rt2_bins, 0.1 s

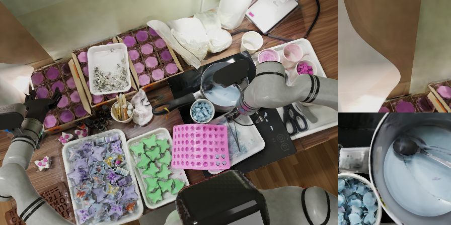R 250 -207 101, 0 0 -100, 8 -100 0, 24. L 523 309 136, 78 -24 -58, -28 -96 3, 66. Camera 133 59 1008, 22 -9 -97, -37 -93 0

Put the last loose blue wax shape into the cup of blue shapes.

0 128 128 124 128 128 128 159 128 128 128 128 128 128 0
